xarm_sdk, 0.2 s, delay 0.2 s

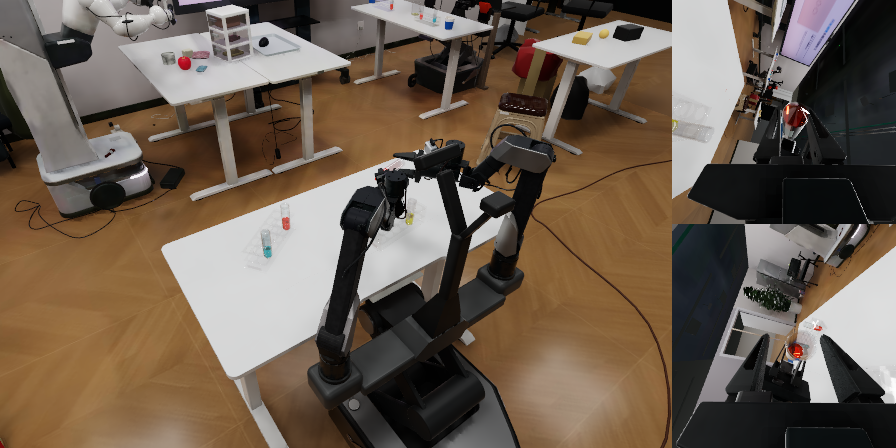R 339 -136 266, 80 59 -1, 17 -25 -95, 63. L 340 -75 244, 88 -48 -4, 18 25 95, 28. Camera -539 693 995, 64 -43 -64, -56 -83 0
right.set_servo_cartesian([339.4, -136.4, 265.8, -90.8, -17.6, -53.3])
right.set_gripper_position(564)
left.set_servo_cartesian([339.8, -74.9, 243.7, 92.2, 17.7, 62.2])
left.set_gripper_position(250)

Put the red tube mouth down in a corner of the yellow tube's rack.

right.set_servo_cartesian([330.7, -142.9, 265.3, -91.0, -17.6, -53.2])
right.set_gripper_position(572)
left.set_gripper_position(0)
